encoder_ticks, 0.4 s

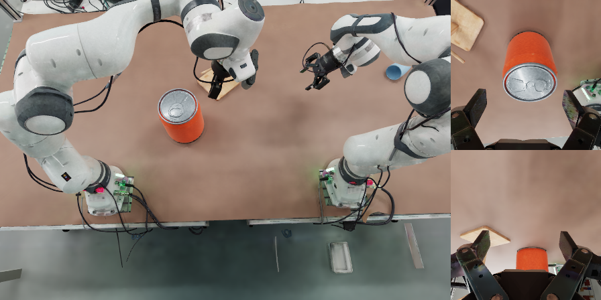R joints -1 -8 6 -149 49 129 51, 391 -363 165, -9 58 -81, -98 -17 -1, 84. L joints -49 14 -26 -86 15 83 28, 242 25 377, 6 31 -95, -98 20 0, 83. Camera -248 -16 1137, 32 1 -95, -3 -100 -2
2038,1959,2121,347,2607,3515,2625,84,1495,2209,1758,1070,2217,2995,2366,83

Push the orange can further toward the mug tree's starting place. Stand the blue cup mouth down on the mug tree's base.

1978,2002,2066,434,2469,3437,2603,84,1464,2213,1739,954,2271,3047,2382,83
